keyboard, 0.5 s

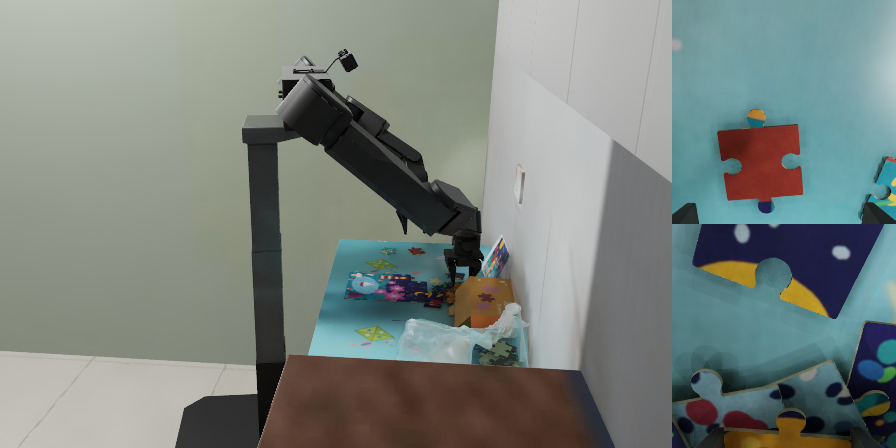R 359 794 1695, 0 100 0, 100 0 4, 45. L 252 733 1950, 3 99 -17, -98 0 -18, 59. Base. Camera 811, 0 34 94, 100 0 0

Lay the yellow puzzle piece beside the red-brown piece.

R> a4 r4 s2 k2 x4
